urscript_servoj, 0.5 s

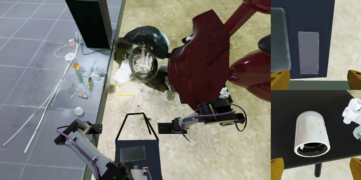R joints -86 98 45 -10 -60 -61, 165 -626 90, 88 -17 -44, -18 -98 3, 78. L joints -129 108 106 -75 0 -43, -256 -2 200, -15 -18 -97, -99 -5 16, 69. Camera -136 -27 896, 46 -1 -89, -2 -100 1
servoj([-1.5008, 1.7101, 0.7936, -0.1676, -1.0478, -1.0580]) # right
rq_move(41) # right
servoj([-2.2569, 1.8834, 1.8469, -1.3007, -0.0033, -0.7536]) # left
rq_move(66) # left

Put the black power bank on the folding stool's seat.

rq_move(40) # right
servoj([-2.2548, 1.8876, 1.8484, -1.3045, 0.0005, -0.7525]) # left
rq_move(64) # left
